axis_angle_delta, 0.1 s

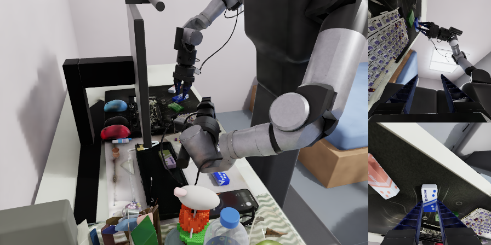R 211 -427 17, 11 7 -99, -53 85 0, 35. L 193 -72 137, -37 -93 -4, 16 -10 98, 63. Camera 500 722 574, -22 -83 -51, -97 25 1

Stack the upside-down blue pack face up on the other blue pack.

right position: -0.2 0.0 0.8; rotation: 0.63 0.71 -0.30 0.1; gripper: 0.0
left position: 0.0 0.0 0.0; rotation: 0.61 -0.64 -0.46 0.1; gripper: 6.3
